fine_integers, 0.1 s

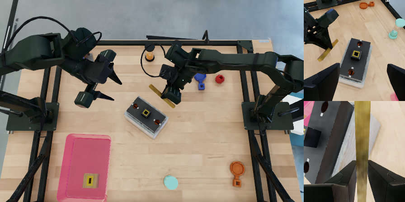R 62 -53 117, -36 58 -73, 83 -16 -54, 12. L 15 113 300, -27 -66 -70, -93 38 0, 55. Camera -226 -8 932, 31 0 -95, 0 -100 -1
6173,-5270,11669,-19577,-13636,-524,1196,1499,11255,29997,13515,-20061,5713,5469

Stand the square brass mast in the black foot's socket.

3725,-3547,16415,-14903,-15350,-2415,0,1500,11251,29981,13512,-20043,5726,5536
